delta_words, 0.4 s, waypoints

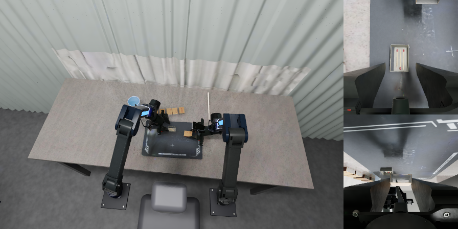R 118 1093 458, -77 63 9, -13 -1 -99, 36. L -24 1118 518, 58 81 -8, -12 -2 -99, 50. Camera 1161, 0 88 48, 100 0 0

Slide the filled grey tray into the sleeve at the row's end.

R right 6 down 1 near 5 tipaway 1 tipleft 1 close 11 L left 1 down 9 away 1 tipaway 0 open 1
